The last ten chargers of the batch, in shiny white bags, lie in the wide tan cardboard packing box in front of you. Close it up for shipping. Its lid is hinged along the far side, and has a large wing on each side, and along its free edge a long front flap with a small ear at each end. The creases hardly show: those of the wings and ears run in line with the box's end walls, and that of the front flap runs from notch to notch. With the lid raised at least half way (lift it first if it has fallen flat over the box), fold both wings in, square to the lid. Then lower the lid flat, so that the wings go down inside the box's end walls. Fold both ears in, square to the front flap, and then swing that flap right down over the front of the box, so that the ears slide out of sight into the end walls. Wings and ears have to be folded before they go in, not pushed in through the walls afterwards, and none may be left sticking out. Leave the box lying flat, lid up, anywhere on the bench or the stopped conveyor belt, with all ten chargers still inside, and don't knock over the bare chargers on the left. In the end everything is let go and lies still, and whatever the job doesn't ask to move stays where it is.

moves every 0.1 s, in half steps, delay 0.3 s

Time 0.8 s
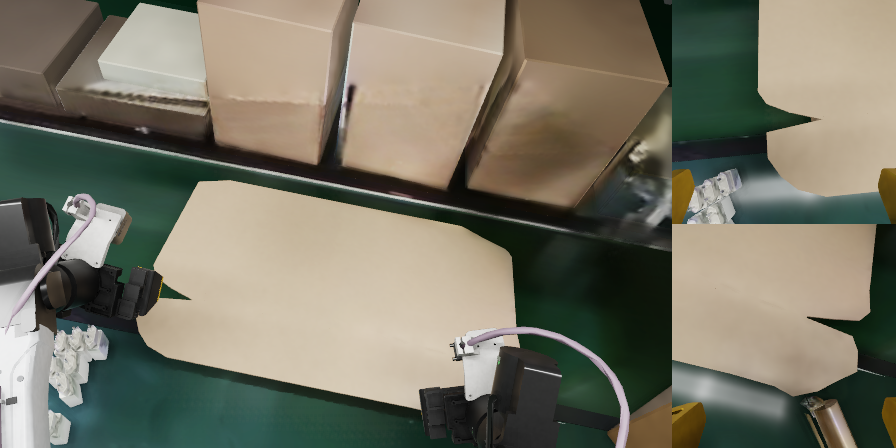C554 R559674307512578562596475512094 L435668345520576562596496474094

R466536496511462460500 L483506549524526488500
R466536496511462460500 L482506547526526488500
R467536498511464460500 L482506547526526488500
R469540497511464460500 L482506545526526488500
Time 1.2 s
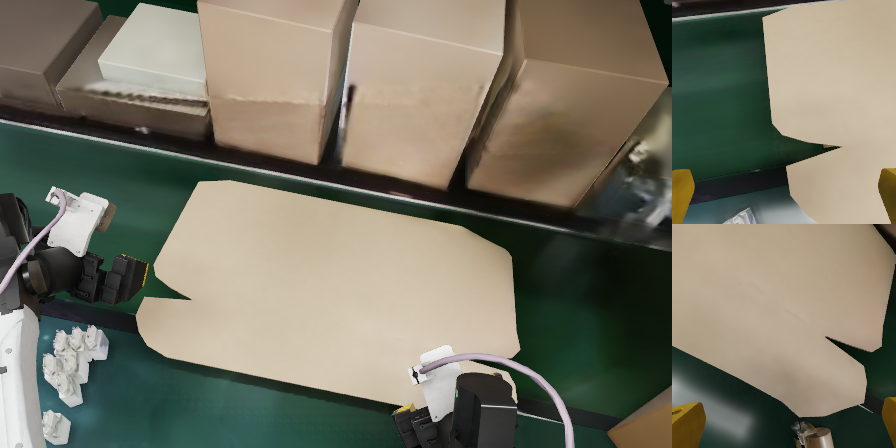C554 R552680308511570570586458528094 L429670353529567568594495465094

R469540497512464462500 L482506547526526488500
R473548498511464460500 L481502548526526490500
R476554502511462460500 L479500548528524489500
R479564505511462460500 L477490551531524491500
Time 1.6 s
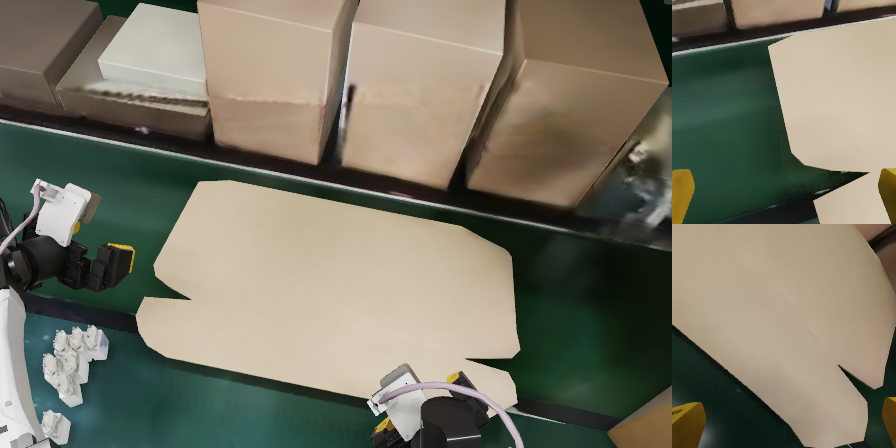C554 R545686308507563578571442541094 L424673362538557573590495457094

R481564505510464463500 L478478546531522491500
R484550500505470470500 L486472534527520494500
R483542498504472474500 L490470529526518496500
R482532502507474478500 L490468527524516498500
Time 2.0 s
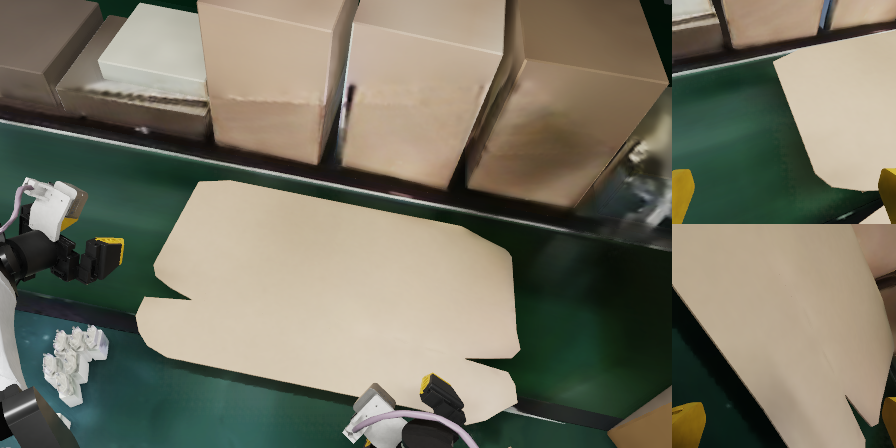C554 R541695310502555584552428546094 L418678370548547574586493449094

R480532501506476482500 L488470526522514499500
R481530498503478485500 L489474523520512499500
R481524498503480487500 L491474521518510500500
R483516498502482491500 L493474514516510500500
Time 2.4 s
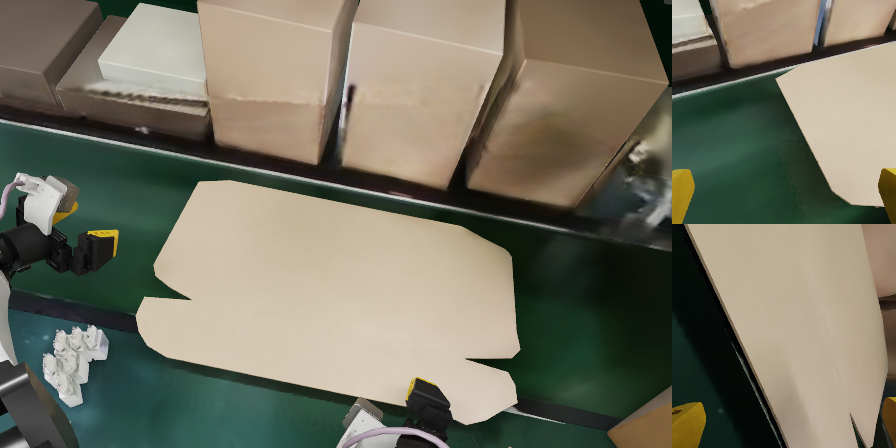C554 R540702310500551586538420548094 L416679375554540574582493444094

R485516497502484491500 L491474514516508500500
R485516499502484491500 L489474515517508502500
R485520499502484491500 L490476517516508500500
R485520499502486491500 L489476515515508501500
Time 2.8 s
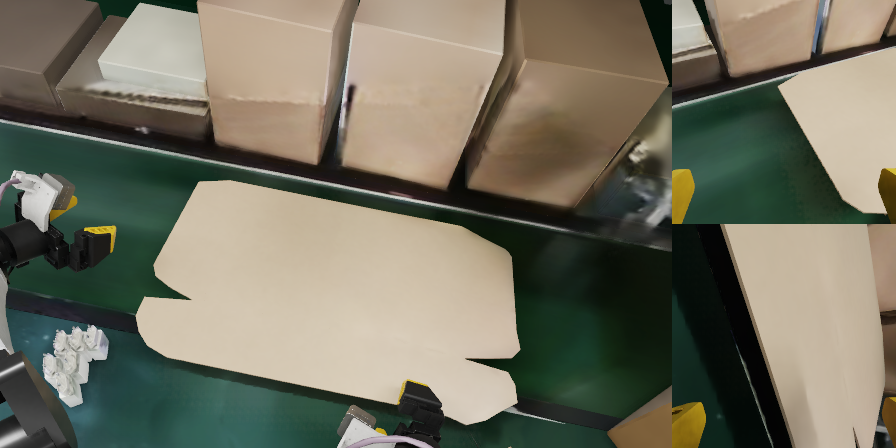C554 R538705311497550587530418548094 L415679377557536574581494441094

R489518498501490494500 L493476512513506501500
R491512498499492496500 L496474507513506503500
R491508498500492498500 L497474507513506503500
R491506498500494498500 L497474505511506504500
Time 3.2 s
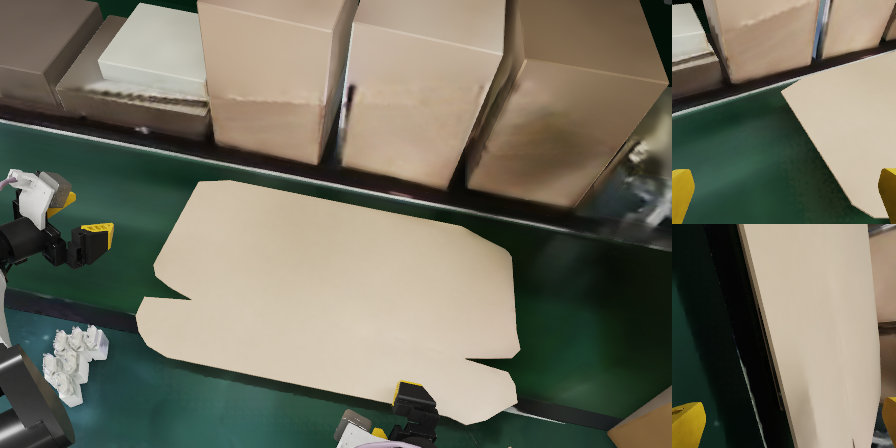C554 R537706311495548587525416548094 L414679379558533574580495440094

R491506498500494500500 L497476505511504504500
R493506497 L497482503509504502500
R493506497 L499490502
R496502499 L499492502
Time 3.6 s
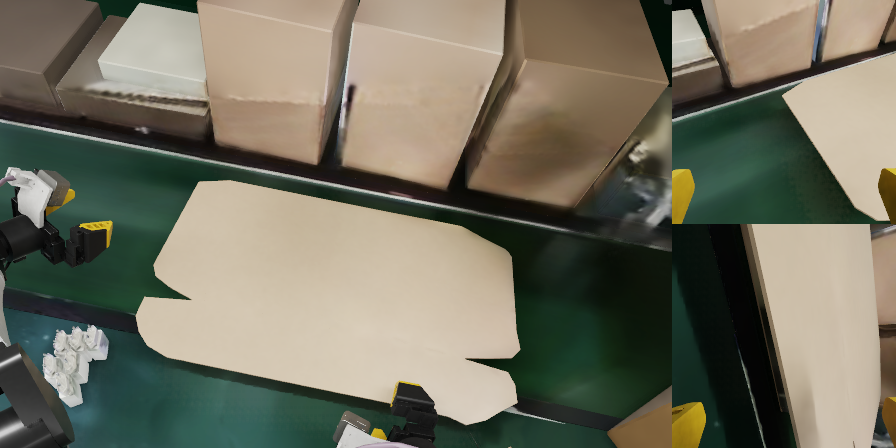C554 R537707311494548587523415548094 L414678379559532574579497439094

hold
hold
hold
hold
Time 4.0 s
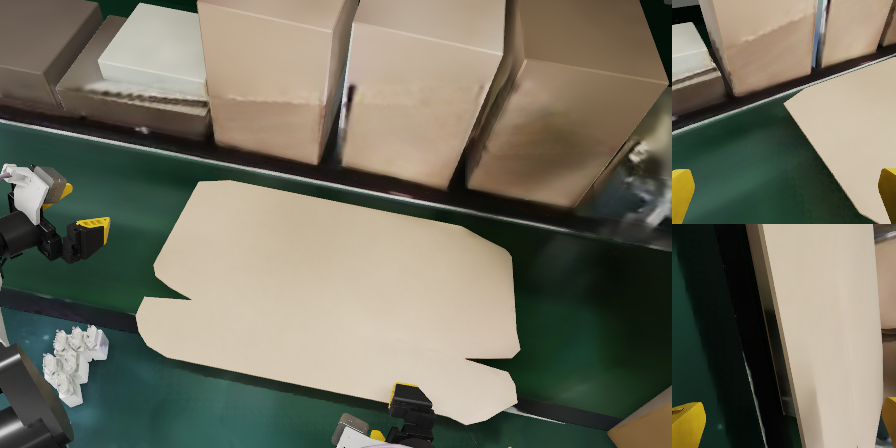C554 R536708311493549587522416549094 L413676379560529575578500438094

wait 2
R506506527498500499500
R511512557
R515520564493500497500
R513504573
R512478586503498497500
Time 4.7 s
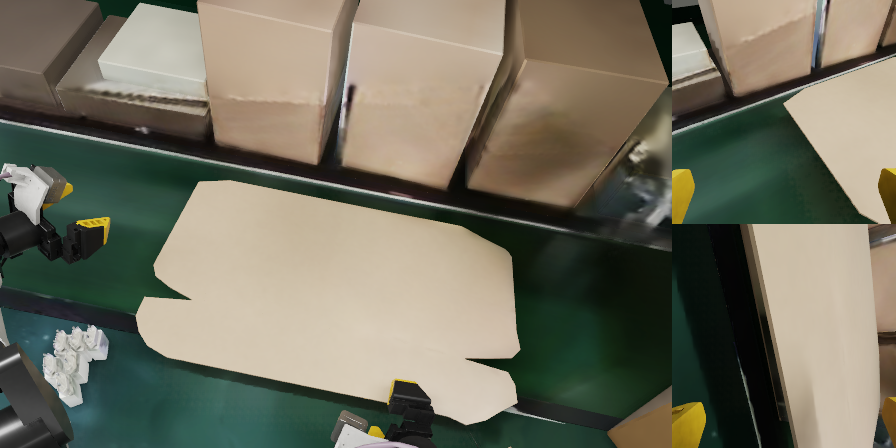C554 R536708313492548587522415548094 L413676380560529574578499437094

R506468568506498499500
R504444544508498500500
R504416532513498501500
R503418528515498501500
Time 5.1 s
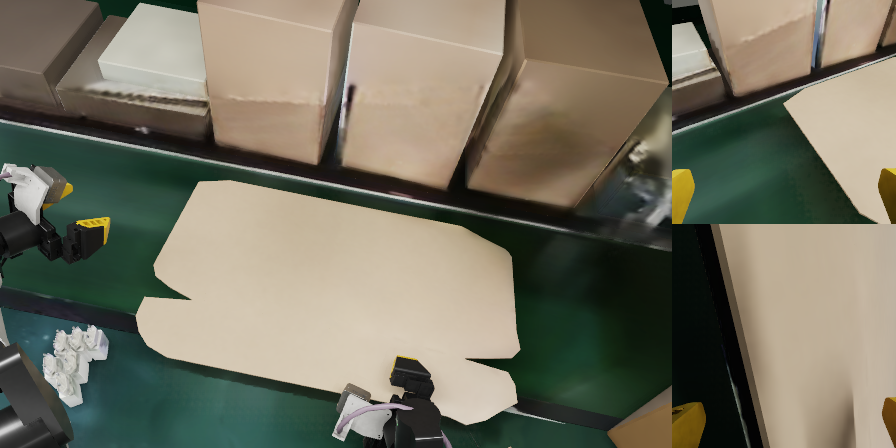C554 R539714324494553585521418553094 L413676380560529574578499437094

R502406526519500502500
R505404519517502502500
R507394521517502502500
R508378525523504503500
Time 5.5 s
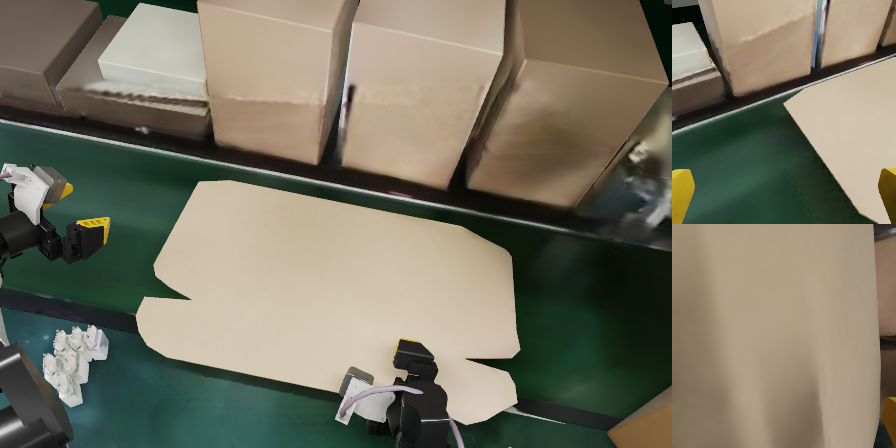C554 R539707328493551586520416551094 L413676380560529574578499437094

R508374527523504503500
R509374522523506503500
R510398518519506502500
R511392522523508503500
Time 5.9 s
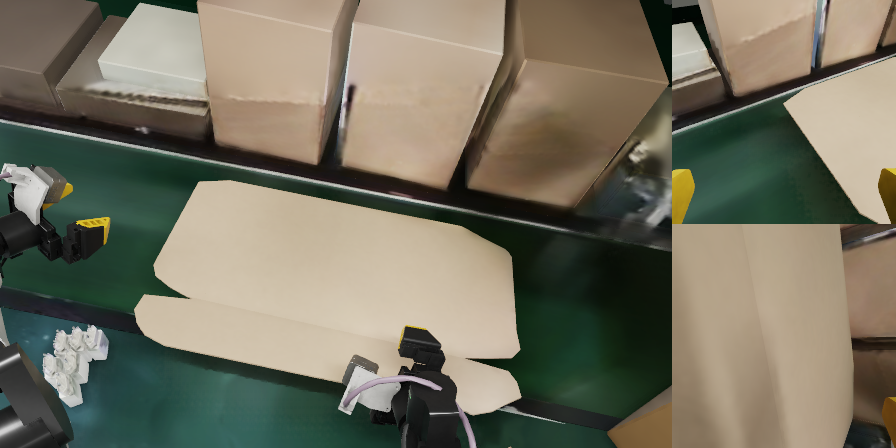C554 R539695330493546588521414547094 L413676380560529574578499437094

R515380527526510504500
R518364531530512507500
R517382527526510506500
R519390528525512509500
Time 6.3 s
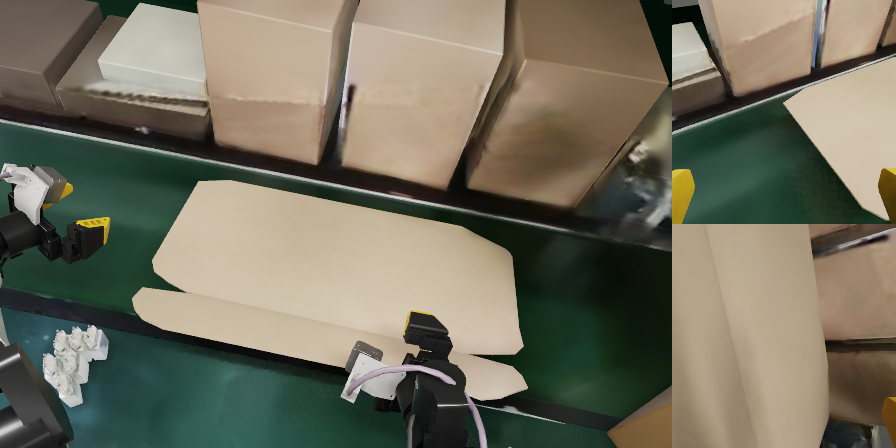C554 R539685331492542590521412543094 L413676380560529574578499437094

R522390534525514510500
R526382539528516512500
R524398533525514510500
R527400537526514512500
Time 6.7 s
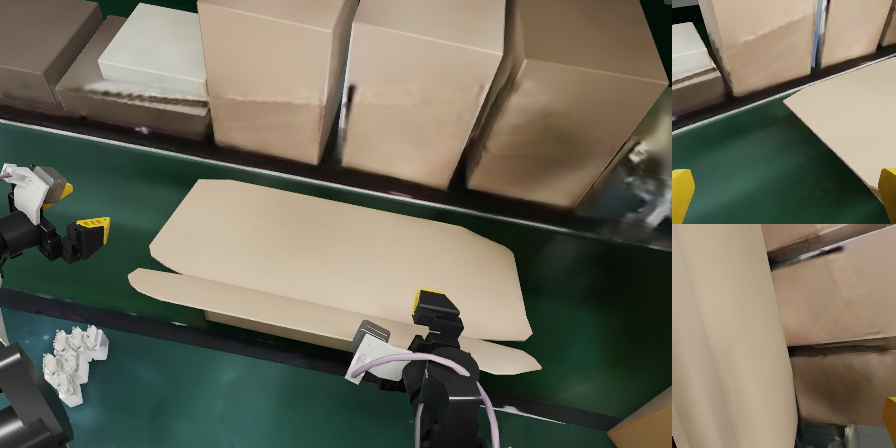C554 R540672335493533594523409533094 L413676380560529574578499437094

R529400543526516512500
R532390550528516516500
R530412538522514513500
R531418542522514515500
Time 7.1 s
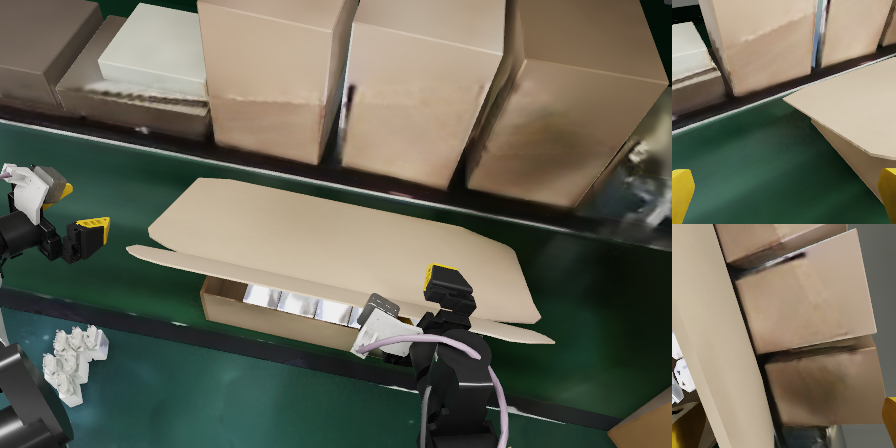C554 R541660340494522597528407523094 L413676380560530574578499438094

R532416550525514517500
R535410560527514518500
R531432544518512516500
R532440548518512516500
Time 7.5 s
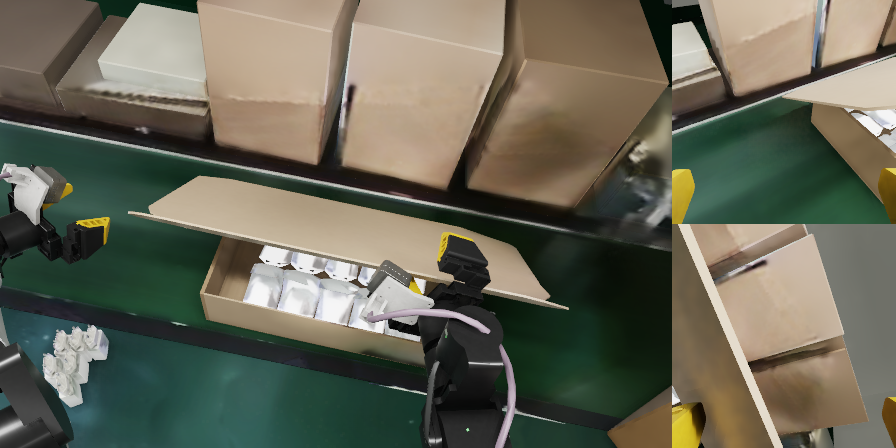C554 R543649347497511599534407511094 L413676380560530574578499438094

R534438558521512520500
R537432571524512521500
R531450554517510519500
R532462558515510521500
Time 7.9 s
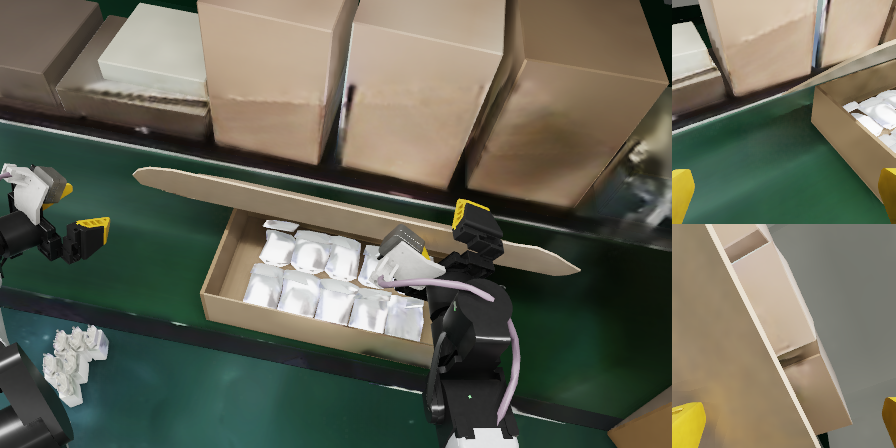C554 R546639356499499600540408499094 L413676380560530574578499438094

R537466567516510523500
R540466581519510526500
R533478562511508522500
R534492564508508525500
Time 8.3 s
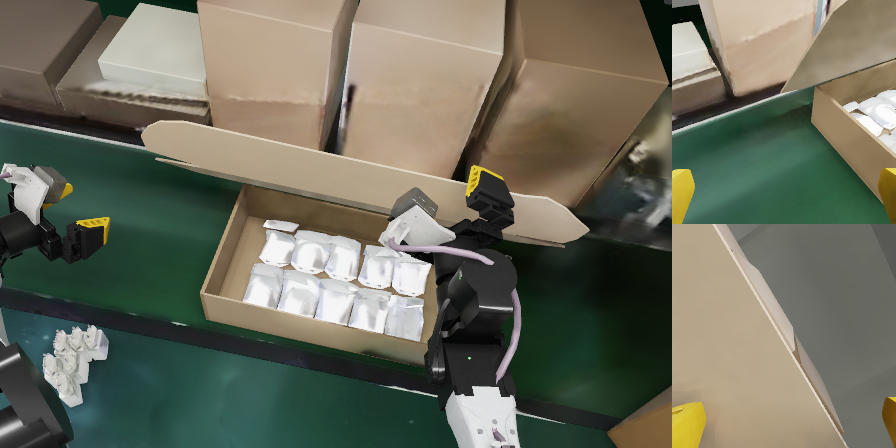C554 R549632365502488599547413489094 L413676380560530574578499438094

R538494573508506527500
R543496586509506529500
R537504567504506524500
R535514570502506524500
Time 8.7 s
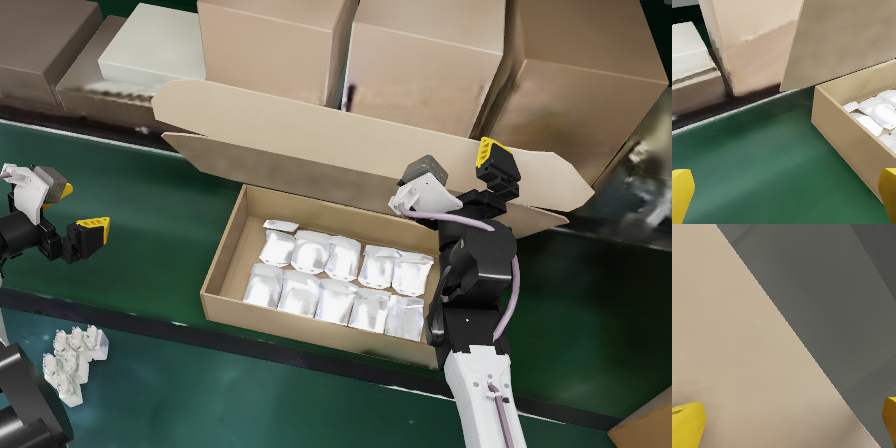C554 R552628376504481598555419482094 L413676380560530574578499438094

R536516576502504526500
R538520581500504527500
R537528578496502526500
R536534574493502524500
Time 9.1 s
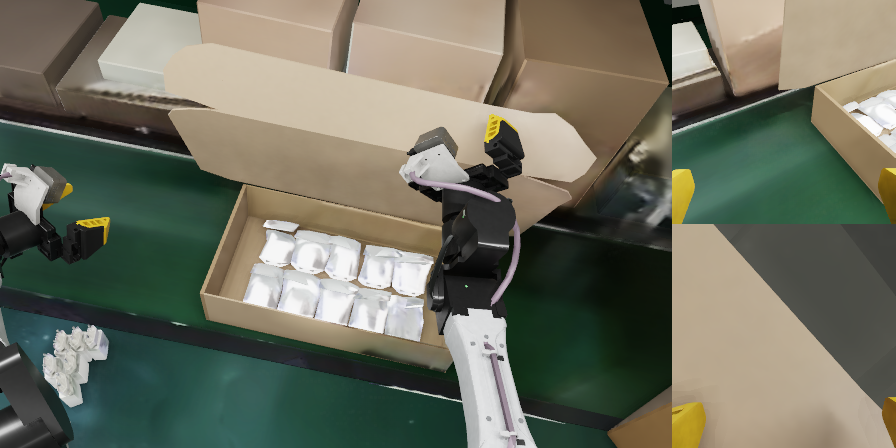C554 R555627387507477597563426478094 L413676380560530574578499438094

R534540541493500522500 L505500505
R534548513491496523500 L511500512501502498500
R539558483488492526500 L522500522503504497500
R544568461484486528500 L530500532505504495500
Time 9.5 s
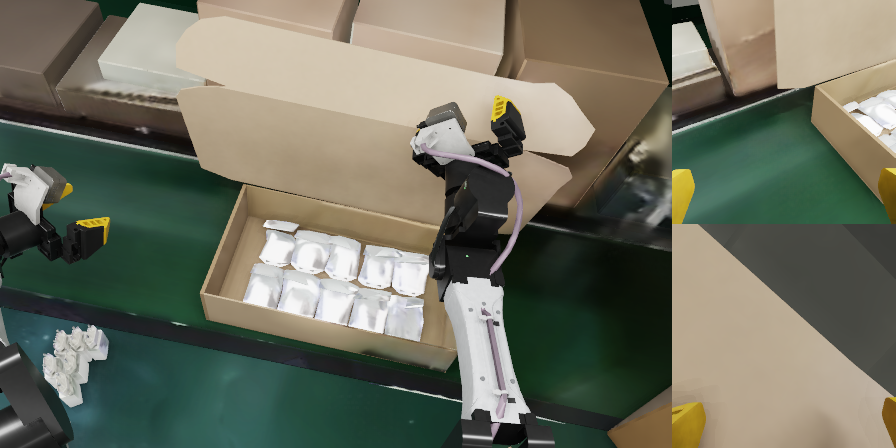C554 R558628398508477597571433478094 L413676380560530574578499438094

R541548447488484529500 L540502532503506493500
R539512441497480530500 L547506532498508490500
R539496441499478531500 L547512532497508488500
R541502447499476529500 L543510535500508490500
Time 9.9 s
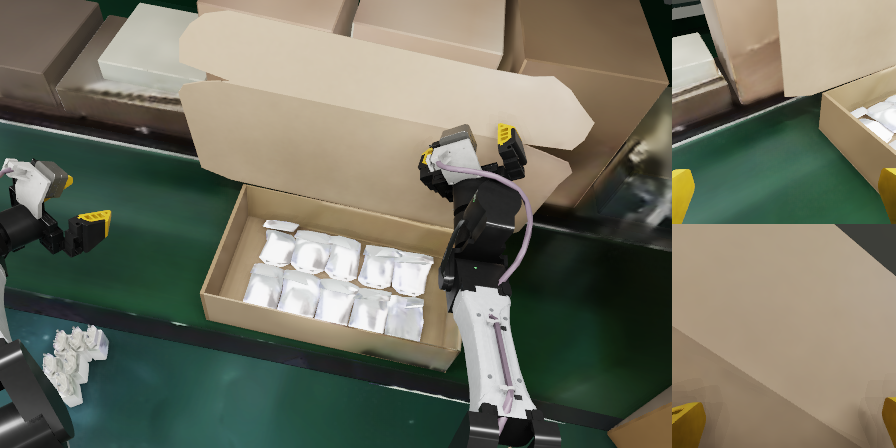C554 R565644397507489599578439487094 L414674383560526576578503437094

R545516456495474530500 L545504534500508490500
R547526462491472531500 L545502534500508490500
R545526465490472529500 L545498534502508489500
R546528467488472529500 L545496534502508491500
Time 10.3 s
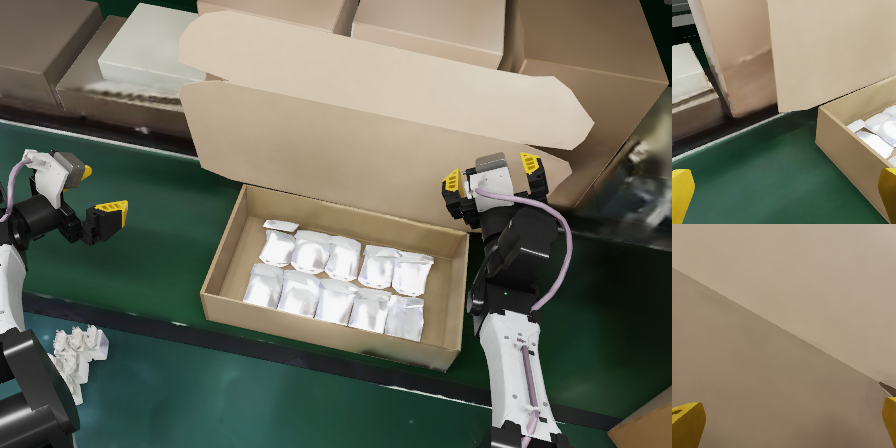C554 R574650389500493600587450497094 L419675389563523574576502435094

R544538469487470530500 L545496534502508489500
R543548471485470530500 L545496534502508491500
R546564477481470531500 L548498536500508490500
R549576482477470532500 L548498536502508491500
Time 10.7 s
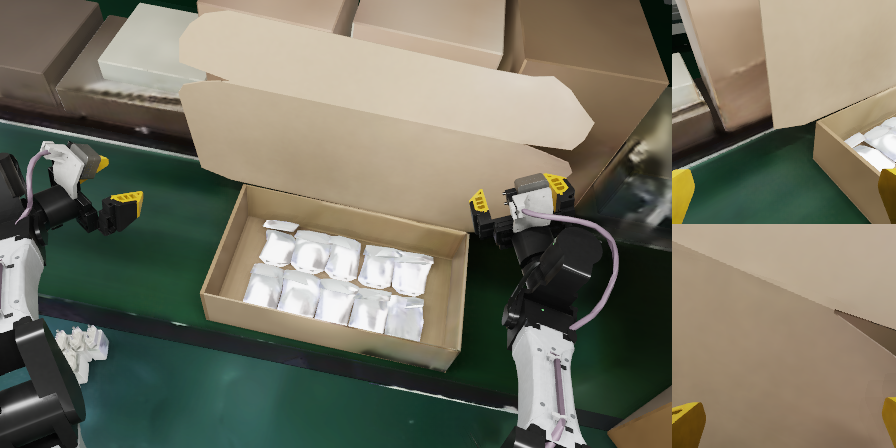C554 R584654384490497599592462508094 L424675395566519573574501433094

R546566485478472530500 L545496534502508491500
R540544488484474526500 L542498531500506492500
R529520493491476521500 L538498528501506494500
R523512494492478516500 L535498525501506494500
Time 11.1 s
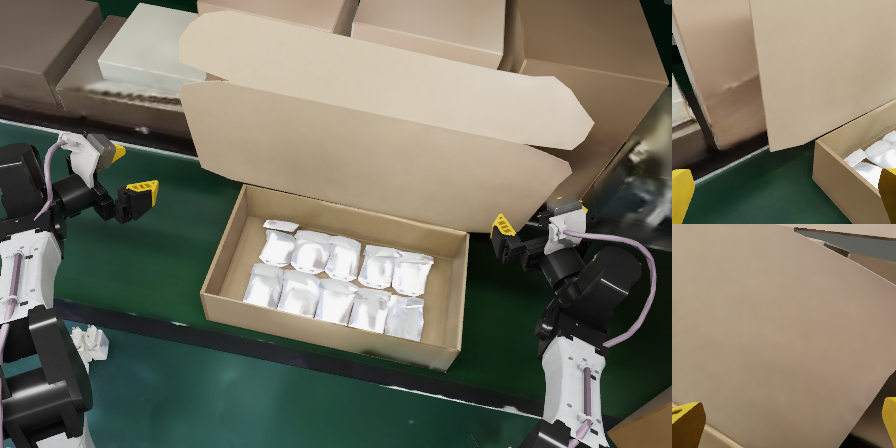C554 R594665380478505597595477523094 L430675401569515571572501430094

R522512497493482514500 L530498522501504496500
R522510497495486512500 L527500518
R516504498496490509500 L522498513501502498500
R515502501496492509500 L522498513
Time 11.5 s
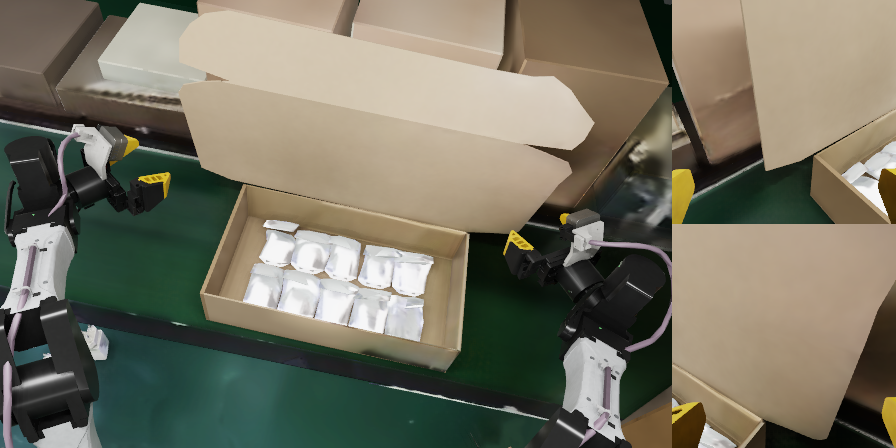C554 R599672378467509594593489534094 L434675405571512569570500428094

R517500502496494507500 L520498514501502498500
R521504501496494507500 L522500513
R523506501496494507500 L522500513
R523508501496494507500 L522500513502504500500
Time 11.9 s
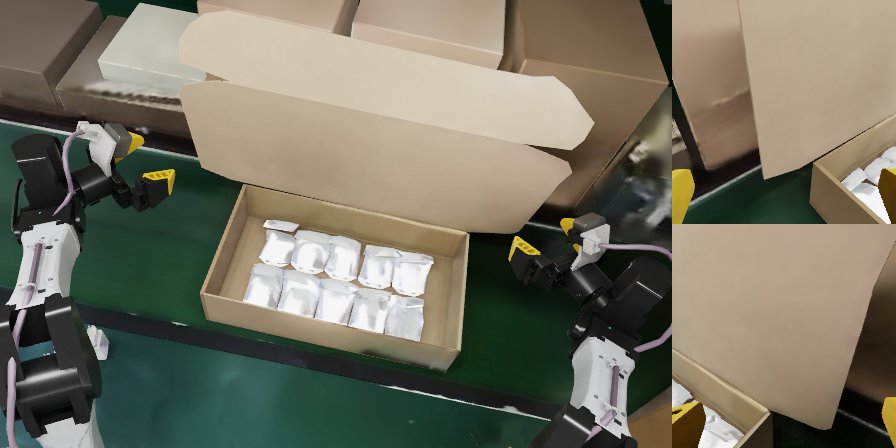C554 R601674377461510592592494540094 L435675407572510569569499428094

R517502502497496505500 L519498512
R513498501 L516500508
R511494502 L517500504
R511494504 L517498504
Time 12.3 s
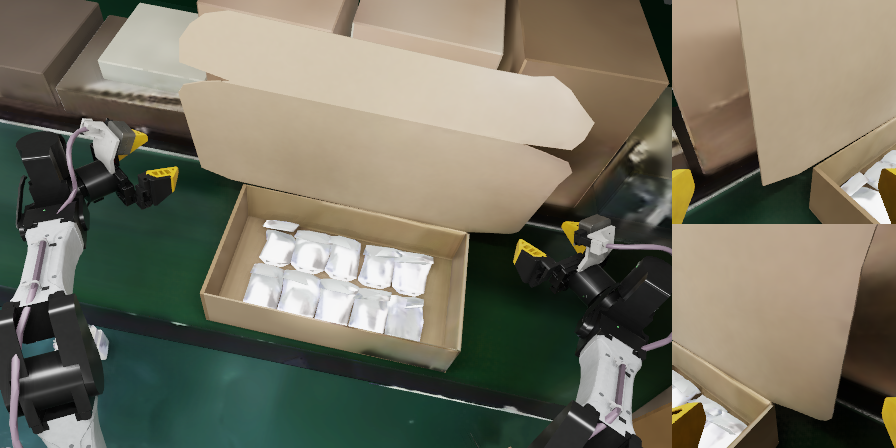C554 R603676377458512590591499542094 L436675408573510568569499427094

R511494504 L517500504
R513494503 L517500504
R511496502 L513500503
R507500503 L507500503
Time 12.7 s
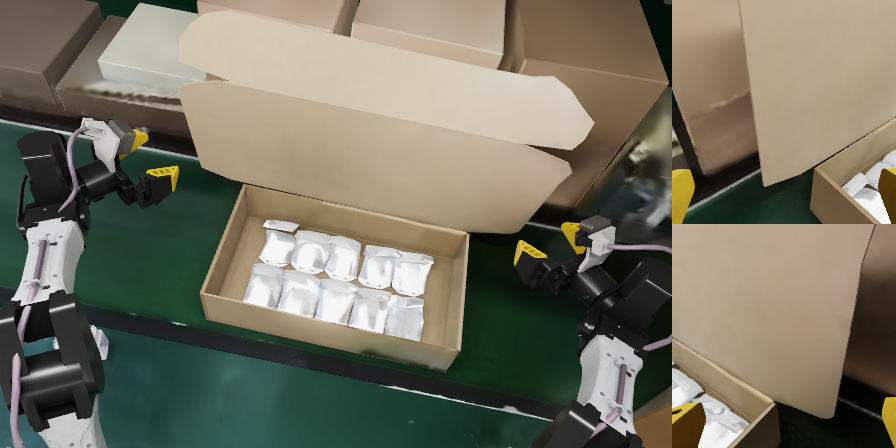C554 R603676377457512590590499543094 L437675409573510568568499427094

hold
hold
hold
hold
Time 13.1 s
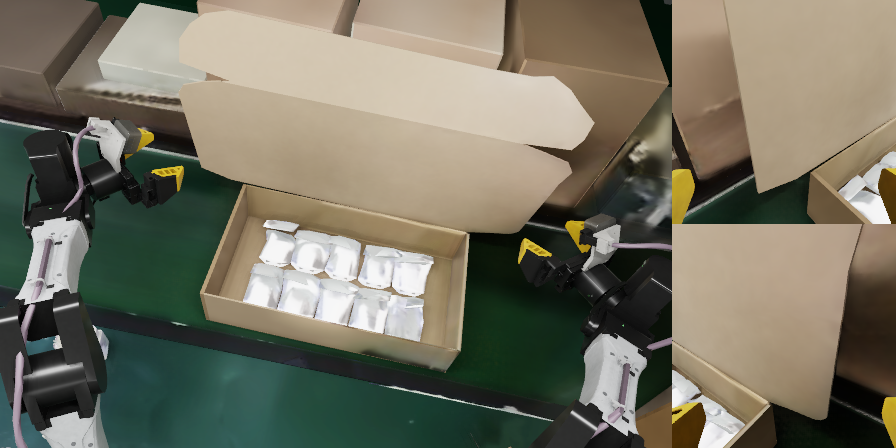C554 R604676377458511590590499543094 L439675409574509567567499426094

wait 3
R486500526504498501500 L523502519503500497500
R473500552508496500500 L546502538505502497500
R472502554506496501500 L550508539
R460506565503496503500 L555510542501502494500
R462500573507498503500 L550504548505500495500
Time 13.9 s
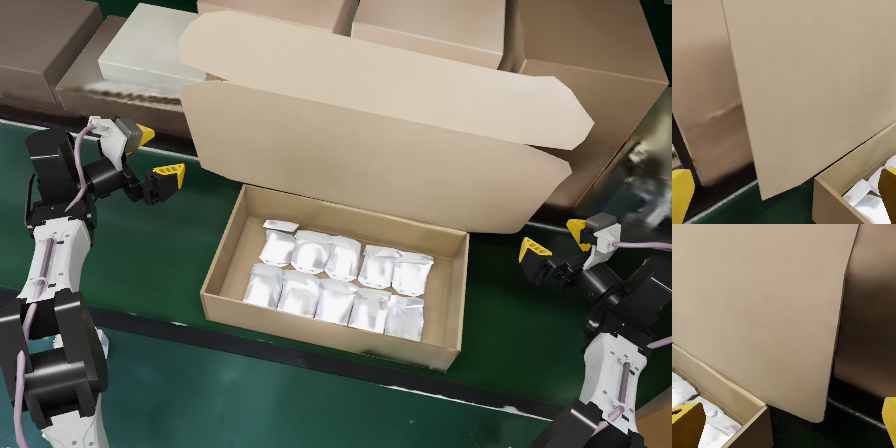C554 R605675379457510590590497543094 L440674411574507567567502426094

R470496565507500503500 L541502544503498493500
R469502559505504503500 L542506539499498494500
R470502554505506503500 L543506535501498494500
R475496516499512504500 L524504505499496494500
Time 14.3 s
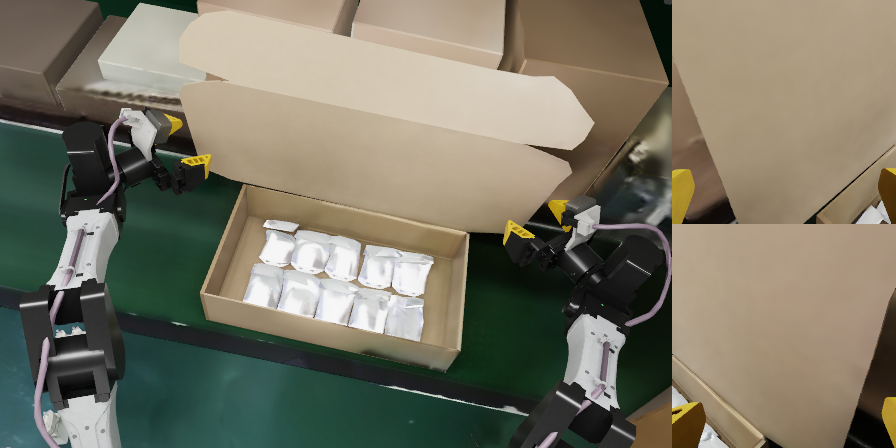C554 R598676389452506588588495548094 L451675418576503565565504424094

R478496476491518504500 L506508474495494495500
R478488443482526502500 L490514449491494496500
R472452426482532492500 L485494436493494497500
R477434446493524487500 L486466448
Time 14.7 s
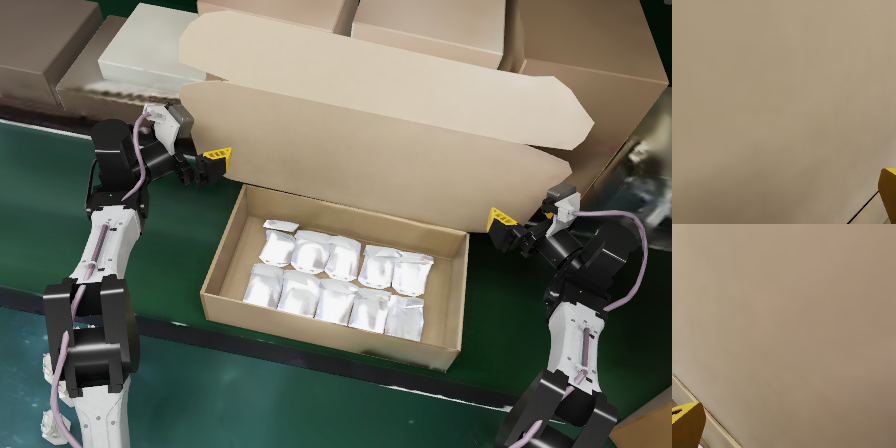C554 R593678395452505588588496548094 L458676422576500564564504424094

R471428457493526481495 L491460447
R466452461482530484495 L496470441
R461462464474536484494 L502478432
R464450470477540481494 L506480431
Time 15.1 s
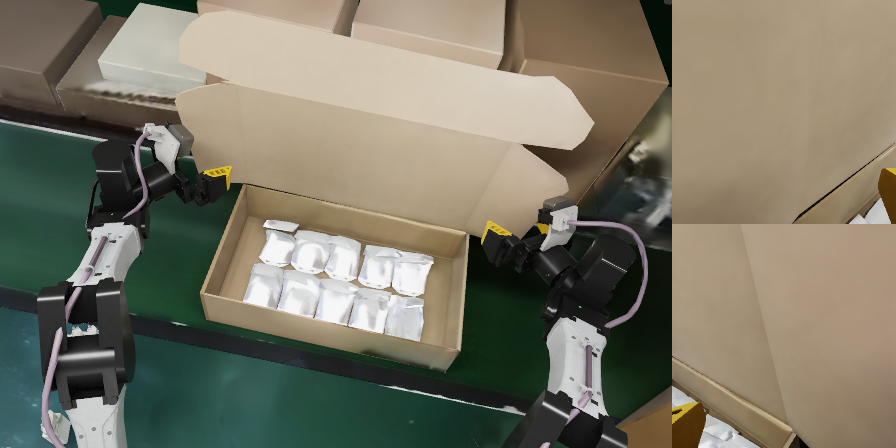C554 R591676385463516592593503537093 L458681416575503566566499425094

R470444476479544480494 L513480433500498500500
R479440482479546482494 L520480436
R489434488482548484494 L531482439
R496424491484552485494 L538482442
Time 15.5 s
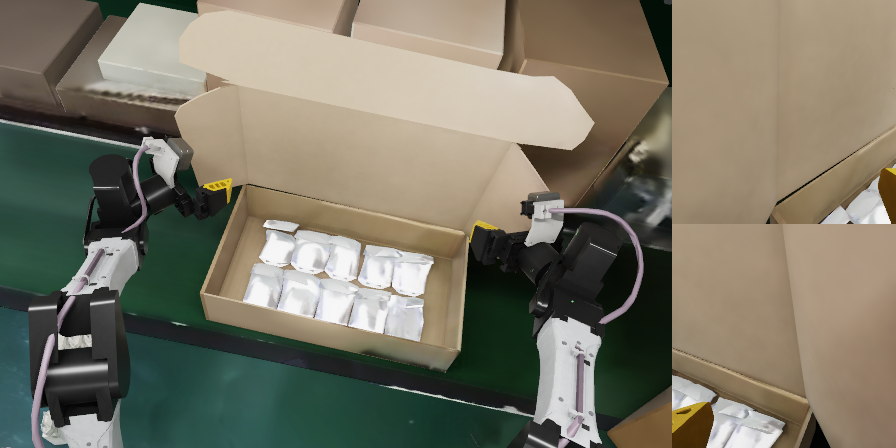C554 R583674380477535591597505522084 L459681408575502567567499425094

R498422490489550488494 L543484447
R503426493493546489494 L542484453
R509448494496538493494 L532484462
R510468498497534497494 L528484469
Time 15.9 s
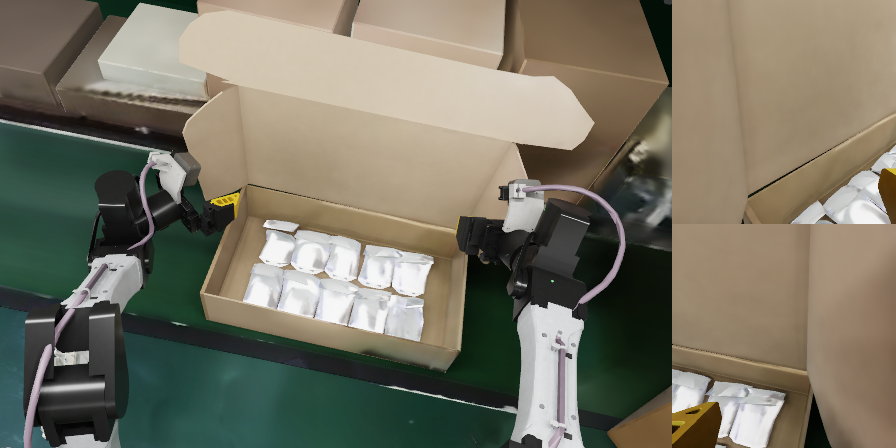C554 R578670378496552585600502503075 L464681400575503567567499425094

R511488502493530497494 L522484472
R505496503492526500494 L522484472
R503492503496522499494 L520484473
R502488501498518499494 L519484475
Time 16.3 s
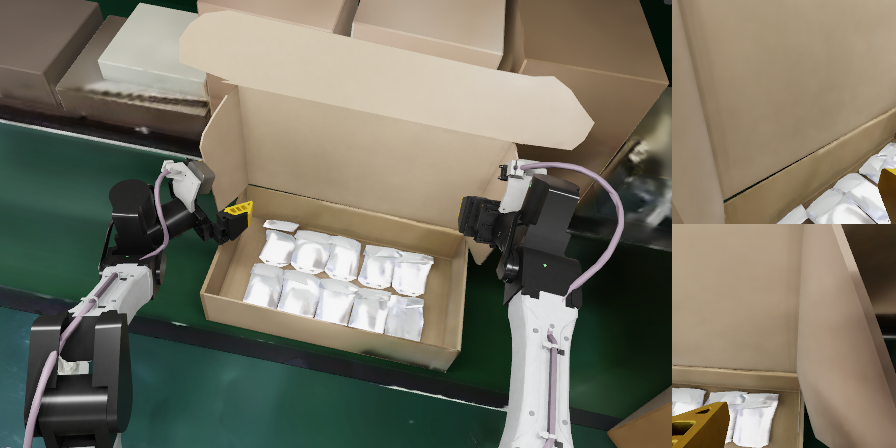C554 R577661377510555583599499488066 L470680397575503567567499425094

R500486500498516499494 L517484475
R498486500498516499494 L517484475
R497486503500516498494 L517484475
R499490502501512498494 L511484477
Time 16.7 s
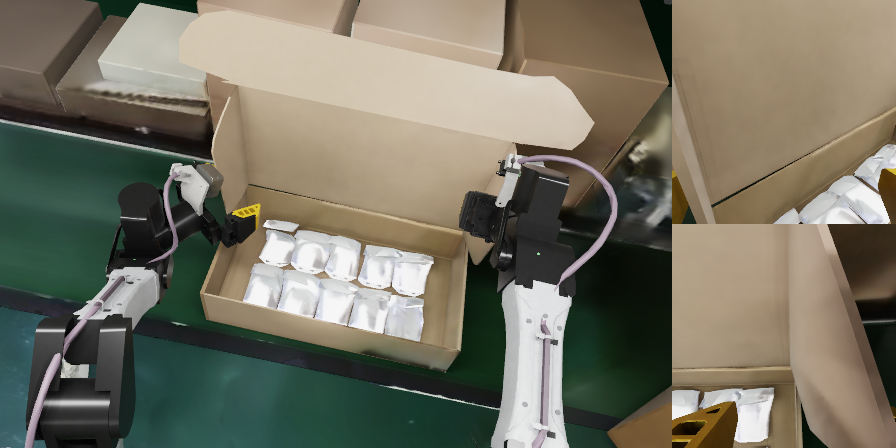C554 R577662378517559579598499480057 L473681396574503567567499426094

R500492500501510498494 L505484478
R500494500501508498494 L501484479
R500494500501506498494 L501484479
R498494500501504498494 L501484485
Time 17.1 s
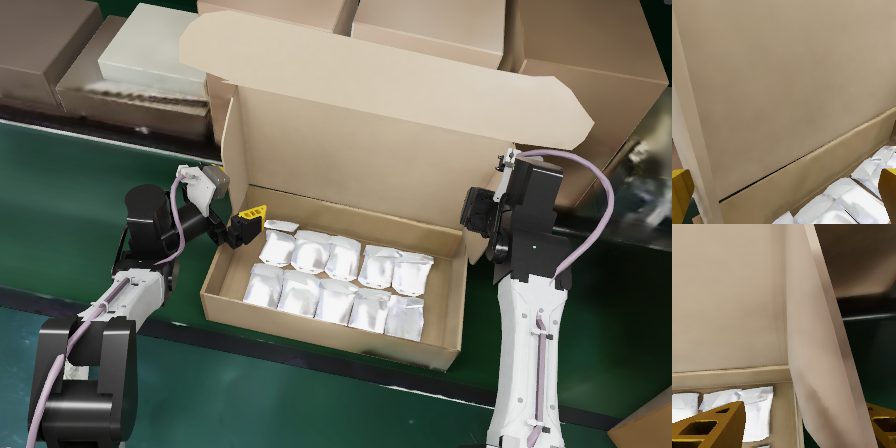C554 R576661378520561577597498476048 L475680395574503567567499426094

R498494500502504500494 L502492491
R500494500502502500494 L501502496
R500496500502502500494 L500506500
R500498500502500500494
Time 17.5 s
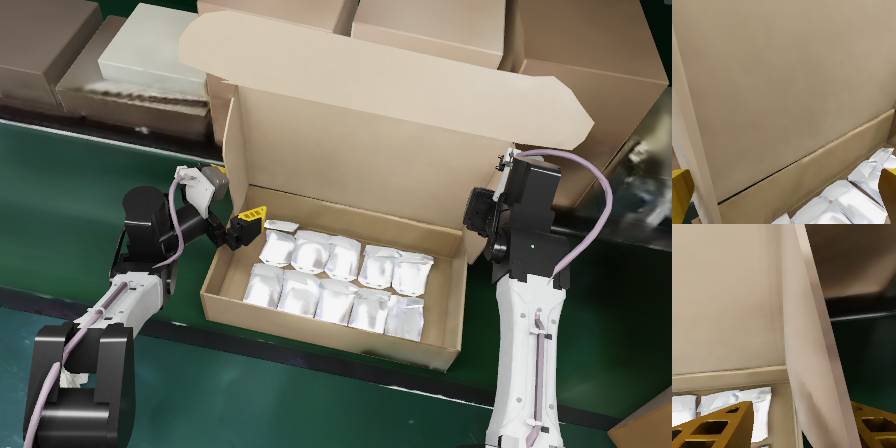C554 R577660378522560577596498474039 L475678393574502567567500426094

R498498500500500500494
R498498500500500500494
R500498498500500500494
R500500498500500500494
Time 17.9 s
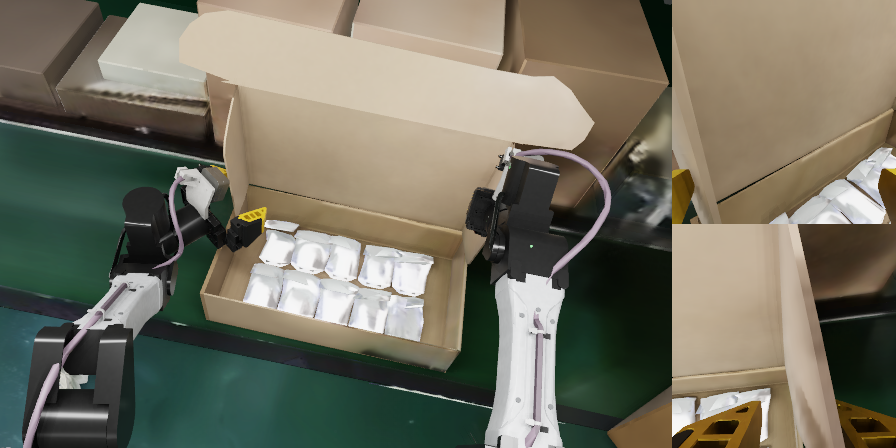C554 R577660378523560577596498473030 L475678392574502567567500426094

R500502498500500500494
R500502498500500500494
R500502498500500500494
R500502498500500500494
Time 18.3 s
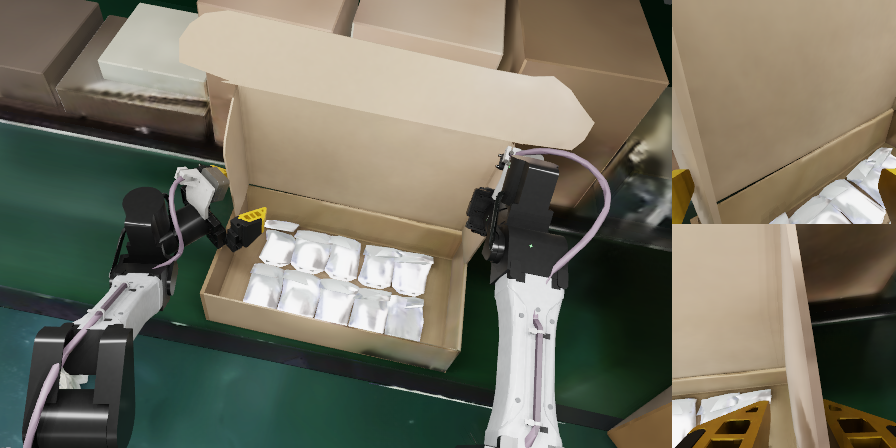C554 R576660378523560577596498473021 L475678392574502567567500426094

R500502498500500500494
R500502498498500500495
R500500498498500500495
R500498498500500500495
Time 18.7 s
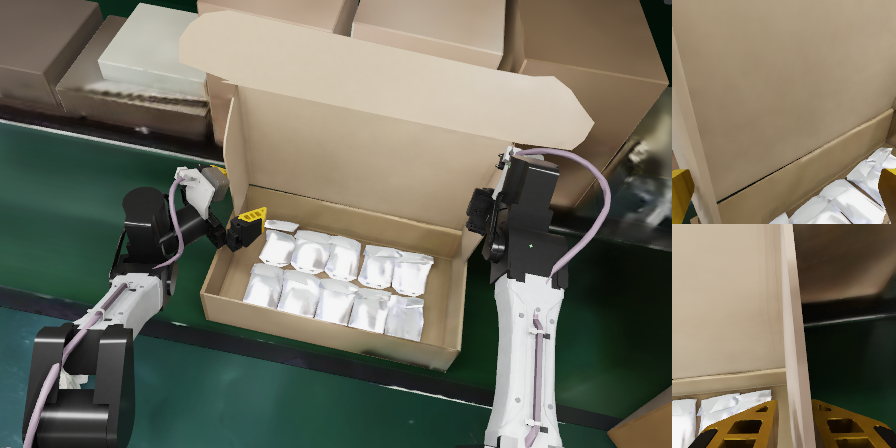C554 R576660378523560577596498473012 L475678392574502567567500426094

R500498498500500500495
hold
R503498497
R503498497
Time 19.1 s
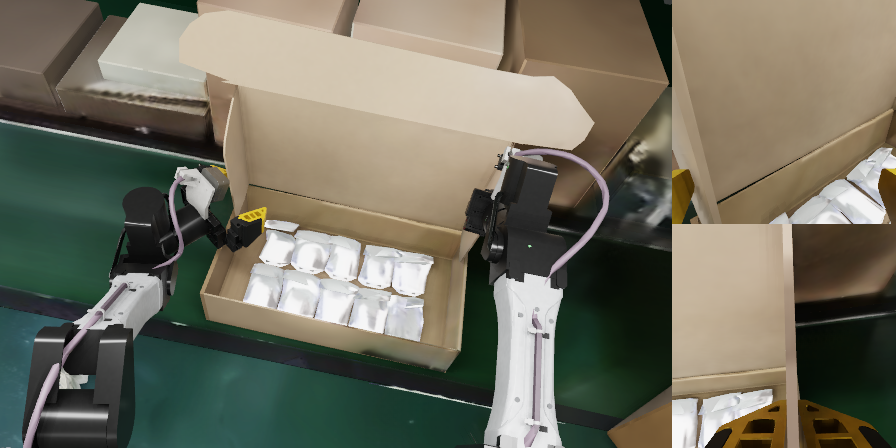C554 R576660378523560577596498473003 L475678392574502567567500426094

R503498497500500498507 L477490483496496501495
L455480467492494502495
L444470456492494502495
L441436461497492503494
L453422466495492505494
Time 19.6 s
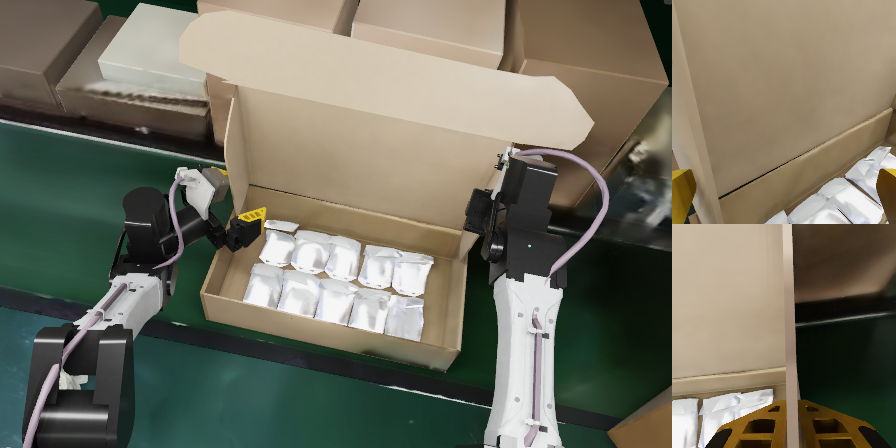C554 R576660378523560577596499473003 L475679392574504567567497426091

L462412472495494505494
R500502492503498497500 L474390475502492508494
R500506484508498498500 L483376471504492509494
R497510480512498497500 L490374467504490509494
